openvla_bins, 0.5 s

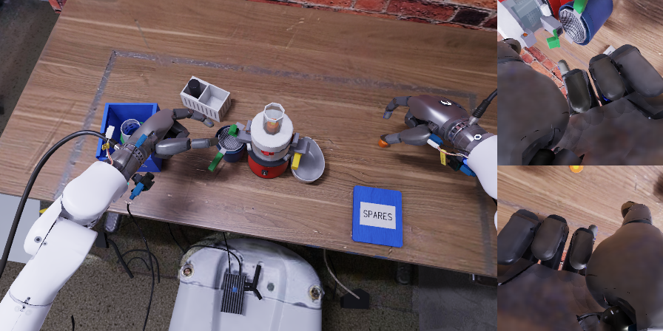R 317 -86 767, -34 25 91, -27 90 -35, 44, tips -54 -137 232, -52 -188 234, -20 -138 138, 3 -141 131, 16 -149 122. L -79 -63 713, 89 20 41, -23 -58 78, 55, tips -76 139 214, -75 204 215, -36 150 119, -14 155 117, 2 161 108. Camera 810, 0 -36 -93

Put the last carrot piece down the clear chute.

159 134 156 129 137 147 126 128 128 128 128 128 128 128 128 128 128 128 128 128 128 128 128 128 128 128 128 128 153 128 128 128 128 128 128 128 128 128 128 128 128 128 128 128
